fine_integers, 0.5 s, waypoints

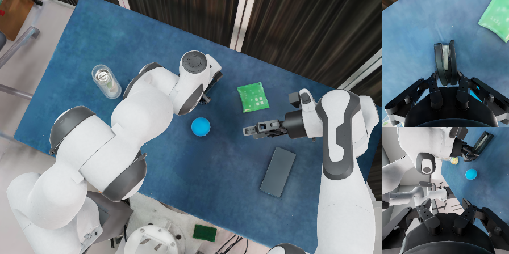R 487 -86 258, -57 70 -42, 26 -32 -91, 85. L 556 143 29, 0 0 -100, -26 -97 0, 49. Camera 218 -64 1473, 16 11 -98, 53 -85 -1
48727,-8602,25781,-19128,-6792,4345,8493,55593,14302,2942,-31151,4067,-58,4872

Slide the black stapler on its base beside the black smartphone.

48738,-8584,25801,-19117,-6790,4334,8479,53462,11230,11314,-29258,12528,-1506,868
